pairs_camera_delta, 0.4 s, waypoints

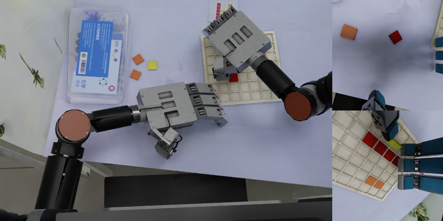R 158 -148 951, 26 21 94, 4 97 -23, 12, tips -99 -69 134, -90 -97 126, -59 -104 114, -34 -119 109. L 31 67 891, -15 40 90, 66 -64 39, 142, tips -105 37 147, -155 202 129, -125 219 128, -95 235 127. Camera 907, 0 -28 -96

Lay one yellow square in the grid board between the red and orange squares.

R: position x=+84 y=+7 z=+4 rotation rx=-0.1 ry=+2.9 rz=+0.2 grip=-1 thumb thumb_x=-1 thumb_y=+0 thumb_z=+0 index index_x=+0 index_y=-1 index_z=+1 middle middle_x=+0 middle_y=+0 middle_z=+0 ring ring_x=+0 ring_y=+0 ring_z=+0 | L: position x=+0 y=+0 z=-1 rotation rx=-0.3 ry=-0.2 rz=+0.1 thumb thumb_x=+0 thumb_y=+1 thumb_z=+0 index index_x=+1 index_y=-2 index_z=+1 middle middle_x=+1 middle_y=-2 middle_z=+1 ring ring_x=+0 ring_y=-1 ring_z=+0
